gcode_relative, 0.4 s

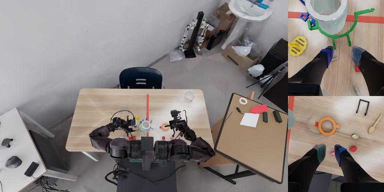R 259 -188 183, 41 10 -91, 25 -97 0, 14. L 246 99 91, 5 -65 -76, -100 -7 -1, 30. Camera -195 22 1337, 51 1 -86, 2 -100 0

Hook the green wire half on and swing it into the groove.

T1 G91 G1 X0.0 Y0.0 Z0.0 A0.0 B0.0 C0.0 S14.6
T2 G91 G1 X-0.9 Y-0.1 Z-7.2 A0.0 B0.0 C0.0 S0.0
